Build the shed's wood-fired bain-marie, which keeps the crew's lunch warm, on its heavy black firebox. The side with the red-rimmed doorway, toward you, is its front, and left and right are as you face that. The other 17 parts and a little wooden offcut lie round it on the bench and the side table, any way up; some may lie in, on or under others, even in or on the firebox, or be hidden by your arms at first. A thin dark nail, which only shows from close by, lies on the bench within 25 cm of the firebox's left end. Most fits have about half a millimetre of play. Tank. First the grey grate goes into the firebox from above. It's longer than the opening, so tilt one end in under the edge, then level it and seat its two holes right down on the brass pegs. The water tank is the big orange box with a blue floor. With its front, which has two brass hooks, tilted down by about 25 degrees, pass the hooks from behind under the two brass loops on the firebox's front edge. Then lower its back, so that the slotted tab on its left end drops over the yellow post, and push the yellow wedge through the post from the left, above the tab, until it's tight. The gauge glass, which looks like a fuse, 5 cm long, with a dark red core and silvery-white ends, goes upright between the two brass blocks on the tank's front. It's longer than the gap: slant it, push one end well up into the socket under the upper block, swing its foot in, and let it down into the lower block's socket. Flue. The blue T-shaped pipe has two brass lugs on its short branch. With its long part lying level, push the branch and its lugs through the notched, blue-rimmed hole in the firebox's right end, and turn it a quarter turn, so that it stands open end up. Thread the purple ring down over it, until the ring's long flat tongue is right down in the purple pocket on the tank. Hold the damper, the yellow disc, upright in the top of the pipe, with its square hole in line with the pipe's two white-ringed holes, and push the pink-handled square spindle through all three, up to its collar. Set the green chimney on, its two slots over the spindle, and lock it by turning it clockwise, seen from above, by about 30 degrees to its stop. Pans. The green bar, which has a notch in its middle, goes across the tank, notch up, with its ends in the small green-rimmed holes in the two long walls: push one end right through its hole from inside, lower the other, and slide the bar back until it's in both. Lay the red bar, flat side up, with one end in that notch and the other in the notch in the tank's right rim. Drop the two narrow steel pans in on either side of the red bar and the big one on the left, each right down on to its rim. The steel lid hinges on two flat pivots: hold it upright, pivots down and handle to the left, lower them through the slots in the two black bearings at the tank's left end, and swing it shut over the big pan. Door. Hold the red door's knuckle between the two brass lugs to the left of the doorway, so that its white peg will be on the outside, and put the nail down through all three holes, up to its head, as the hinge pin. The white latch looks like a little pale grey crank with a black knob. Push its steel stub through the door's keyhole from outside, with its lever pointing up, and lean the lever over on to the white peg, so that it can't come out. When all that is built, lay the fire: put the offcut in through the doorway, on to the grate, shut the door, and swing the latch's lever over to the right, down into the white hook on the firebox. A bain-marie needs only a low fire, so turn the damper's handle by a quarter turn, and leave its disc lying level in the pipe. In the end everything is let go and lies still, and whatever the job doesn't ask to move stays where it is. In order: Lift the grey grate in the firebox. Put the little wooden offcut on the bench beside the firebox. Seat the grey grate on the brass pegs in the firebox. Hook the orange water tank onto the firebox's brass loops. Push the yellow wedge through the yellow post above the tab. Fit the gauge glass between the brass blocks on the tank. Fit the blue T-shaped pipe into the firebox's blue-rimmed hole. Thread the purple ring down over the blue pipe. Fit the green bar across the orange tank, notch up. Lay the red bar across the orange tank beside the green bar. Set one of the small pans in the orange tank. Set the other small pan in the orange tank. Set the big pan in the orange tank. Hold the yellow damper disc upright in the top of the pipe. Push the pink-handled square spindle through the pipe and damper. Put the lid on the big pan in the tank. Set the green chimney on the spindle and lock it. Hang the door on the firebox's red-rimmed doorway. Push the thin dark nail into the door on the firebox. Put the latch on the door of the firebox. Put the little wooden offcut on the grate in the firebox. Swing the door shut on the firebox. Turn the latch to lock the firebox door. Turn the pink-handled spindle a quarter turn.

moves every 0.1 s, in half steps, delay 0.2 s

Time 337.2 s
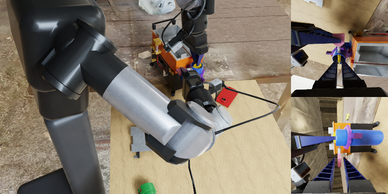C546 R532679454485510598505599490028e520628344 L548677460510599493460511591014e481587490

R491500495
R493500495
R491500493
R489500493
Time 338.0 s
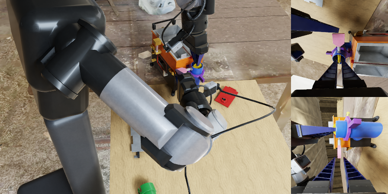C546 R528678451485510598505599491028e518627339 L548677460510599493460511591014e481587490

hold
hold
R500500500500500500472
R500500500500500500472
R500500500500500500486
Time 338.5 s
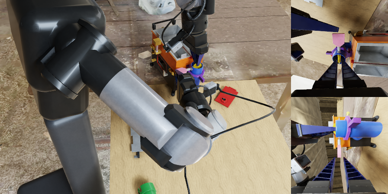C546 R527678451485510598505599491028e518627339 L548677460510599493460511591014e481587490

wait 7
R500500502
R502500502
R502498504
R504498504
R504500504
R504502504
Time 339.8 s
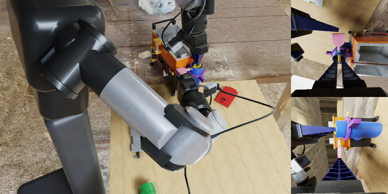C546 R528678451485510598505599490000e518627339 L548677460510599493460511591014e481587490

R504500504
R504500502
R506500501
R506502503
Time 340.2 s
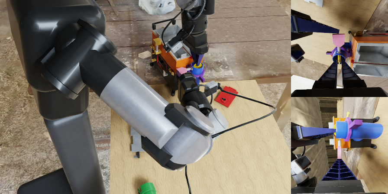C546 R528678452485510598504599491000e518627340 L548677460510599493460511591014e481587490

R506502503
R506502501
R508502501
R508502501
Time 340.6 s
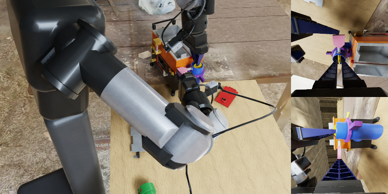C546 R529678452484510598504599491000e519627341 L548677460510599493460511591014e481587490

R506502501
R506502501
R504500500
hold
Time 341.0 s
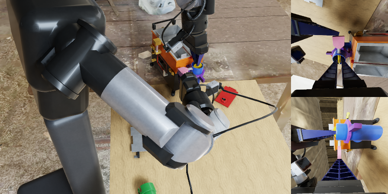C546 R530678452484510598504599491000e519627341 L548677460510599493460511591014e481587490

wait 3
R498502498
R493502495
R489500493
R485498494
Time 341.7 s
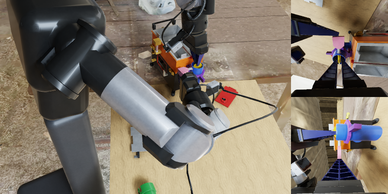C546 R530678452485510598505599490000e519627341 L548677460510599493460511591014e481587490

R488498497
R492500499
R494500501
R496500500
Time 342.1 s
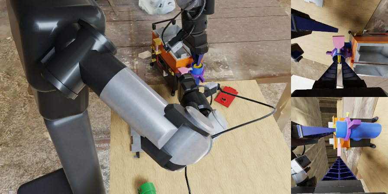C546 R528678451485510598505599490000e518626339 L548677460510599493460511591014e481587490

R496498500
hold
hold
hold
hold
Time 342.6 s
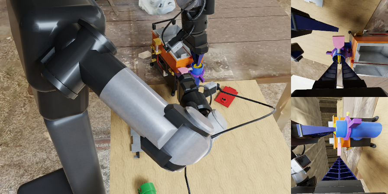C546 R528678451485510598505599490000e518626339 L548677460510599493460511591014e480587490

R502498482 L498478500
R506496465 L494454501
R509498461 L483438494494502497500
R508498465 L472436485489504495500
R505498473 L474450485492504497500
R503500488 L461468474485506496506
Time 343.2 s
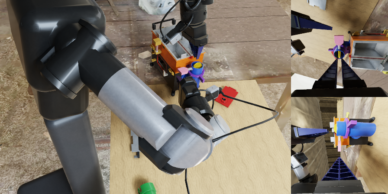C546 R528678445484510598504599491000e517624336 L546669460511599491460513591014e479582493

R500502498 L446476468477506493506
R498502502 L444480468477508495500
L441494465477510495500
L435504461475508491500
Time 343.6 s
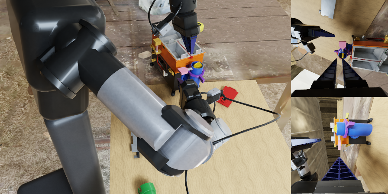C546 R529677442485510598505599490000e517623335 L538659455516596477464527589019e470575505

L442508469479506494500
L444518468479508496500e469496532
L444528466475508493500e469500532
L440532473479506494500
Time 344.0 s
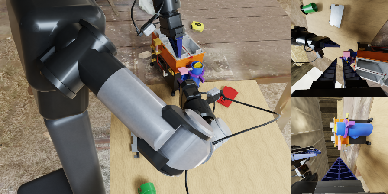C546 R529677442485510598505599491000e517623335 L527659448520590461470544585020e462575515

L442538473479506496500
L442542469477506495500
L440548471477506495500
L440550471479506496500e494530515
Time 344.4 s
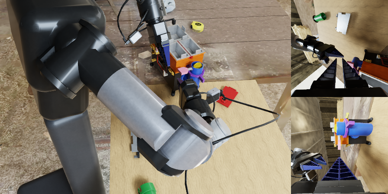C546 R529677442485510598505599491000e517624335 L517665442524580445478559577020e457577521

L445554474481506496500e499534510
L447554474481506496500
L449558474482506498500
L451560476482504498500
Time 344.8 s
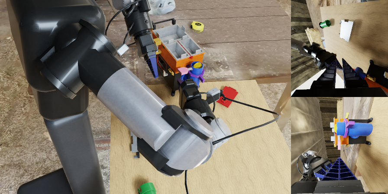C546 R529677442485510598505599491000e517624335 L507674436525570433485571568020e455586526

L459558475481502496500
L461560476484504498500
L465560476484504498500e417646512
L469560479482500498500
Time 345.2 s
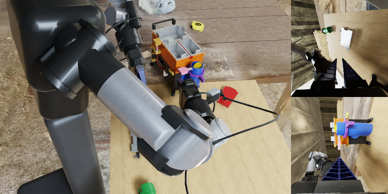C546 R529677442485510598505599491000e517624335 L498686431524561424490579560020e449605529

L470558481484500498500
L476550485486498500500
L482540486488498499500
L485532490492500501500
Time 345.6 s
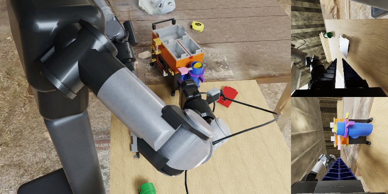C546 R529677442485510598505599491000e517624335 L491698427524551417495586552020e433630529

L489522493494500501500
L493516493
L491516493496500500500
L491514495494500499500
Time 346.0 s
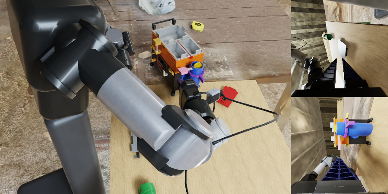C546 R529677442485510598505599491000e517624335 L488704425524547415496588547020e426640524

L494512497
L495512495
L497508494
L495508495496502500500
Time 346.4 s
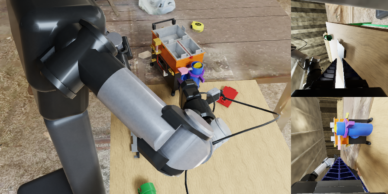C546 R529677442485510598505599491000e517624335 L487707425524545414496589545020e422643522

L495508495
L498506496
L498502498
hold
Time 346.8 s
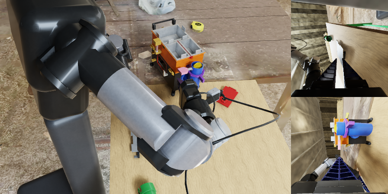C546 R529677442485510598505599491000e517624335 L486709424524543413496590544020e421645520

hold
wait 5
L505512489
L508524479498502500500
L507530471
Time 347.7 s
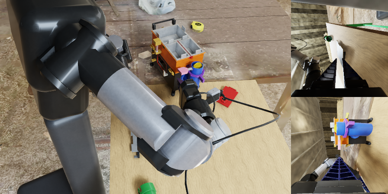C546 R529677442485510598505599491000e517624335 L486709424524543413496590543020e422646519

L509530475498502502500
L506520483
L505514487
L506512485
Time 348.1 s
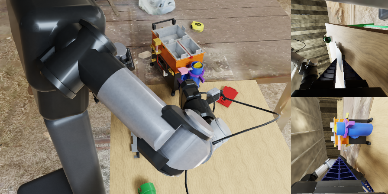C546 R529677442485510598505599491000e517624335 L488715418522542412497591542020e424651514

L506510483
L503510488502500498500
L501508490
L501506490
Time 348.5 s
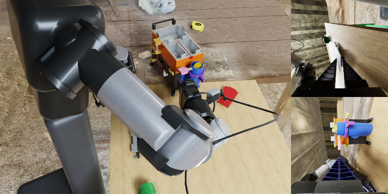C546 R529677442485510598505599491000e517624335 L489717415522541412497591542020e426653511

L499506490
L499506494
L500506496
L499504494
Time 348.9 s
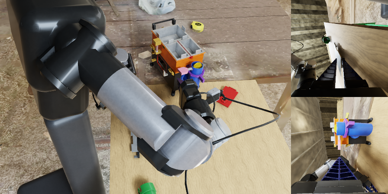C546 R529677442485510598505599491000e517624335 L489717413522541412497591542020e426653510

L500502496500502500491
L498502498500500500491
L500500500500500500493
hold
